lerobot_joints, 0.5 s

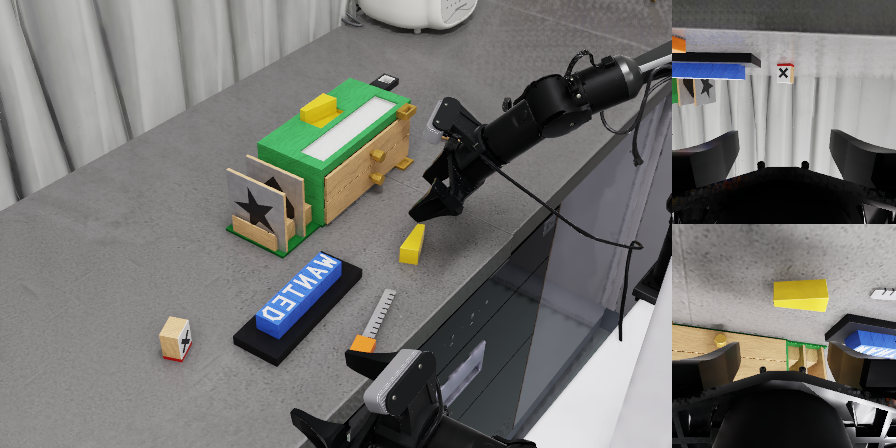R joints 46 84 -55 -27 28 42, 310 -62 92, 61 26 -75, -38 93 1, 85. L joints 0 0 1 7 12 -9, 184 303 105, 99 2 -14, -2 100 -3, 89. Camera -188 752 806, 49 -60 -63, -78 -63 0
{"right_j1.pos": 45.8, "right_j2.pos": 84.1, "right_j3.pos": -55.1, "right_j4.pos": -27.3, "right_j5.pos": 28.3, "right_j6.pos": 42.3, "right_grip.pos": 96, "left_j1.pos": -0.2, "left_j2.pos": -0.3, "left_j3.pos": 1.5, "left_j4.pos": 7.5, "left_j5.pos": 11.7, "left_j6.pos": -9.3, "left_grip.pos": 100}

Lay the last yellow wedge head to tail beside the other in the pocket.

{"right_j1.pos": 48.6, "right_j2.pos": 85.2, "right_j3.pos": -52.5, "right_j4.pos": -26.3, "right_j5.pos": 27.6, "right_j6.pos": 42.1, "right_grip.pos": 96, "left_j1.pos": -0.2, "left_j2.pos": -0.3, "left_j3.pos": 1.5, "left_j4.pos": 7.5, "left_j5.pos": 11.7, "left_j6.pos": -9.3, "left_grip.pos": 100}
